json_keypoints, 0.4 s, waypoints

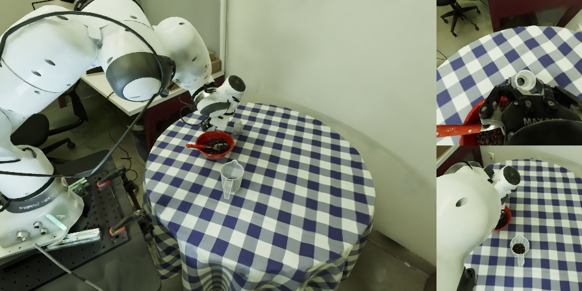R 625 178 40, -3 53 -85, 100 4 0, 64. Camera 194 -562 672, 41 64 -65, 84 -54 0
{"arm": {"points": [628.5, 115.1, 142.3, 583.3, 176.4, 40.5, 667.4, 180.2, 40.2]}}

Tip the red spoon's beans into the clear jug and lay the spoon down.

{"arm": {"points": [607.6, 106.4, 234.0, 546.2, 131.7, 122.3, 635.1, 177.0, 128.4]}}
